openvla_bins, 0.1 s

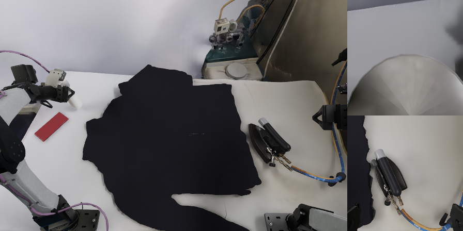R 475 7 561, 2 3 100, 100 -1 -2, 90. L -482 -108 849, 19 -17 97, 96 22 -15, 48. Camera 816, -1 -50 -86

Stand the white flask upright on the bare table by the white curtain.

128 128 128 128 128 128 255 124 129 135 128 127 127 13
